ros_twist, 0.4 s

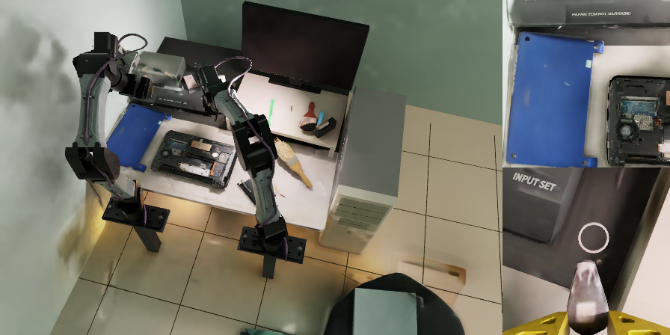R 403 46 124, 48 16 -86, 33 -94 1, 19. L 275 276 306, 47 -1 -88, 1 -100 1, 94. Camera -473 -274 1284, 49 12 -86, 23 -97 0

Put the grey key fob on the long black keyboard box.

right_twist: {linear: {x: 0.106, y: 0.098, z: -0.029}, angular: {x: 0.07, y: -0.07, z: -0.11}}
right_gripper: {position: 0.000}
left_twist: {linear: {x: 0.000, y: 0.000, z: 0.000}, angular: {x: 0.00, y: 0.00, z: 0.00}}
left_gripper: {position: 0.094}
